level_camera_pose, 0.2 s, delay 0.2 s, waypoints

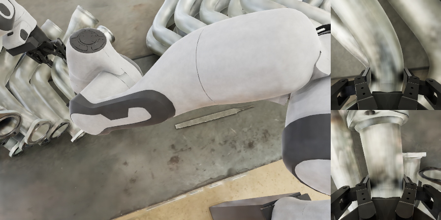R -248 628 312, -31 95 3, -63 -17 -76, 53. L -389 648 499, 32 94 -11, -95 31 -10, 55. Camera 762, 1 90 43, 100 -1 0
R438657328469595503437483424053 L403662375532594489405531490055

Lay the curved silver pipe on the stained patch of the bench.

R437657328469595504437482424013 L402662375532594491406532491015
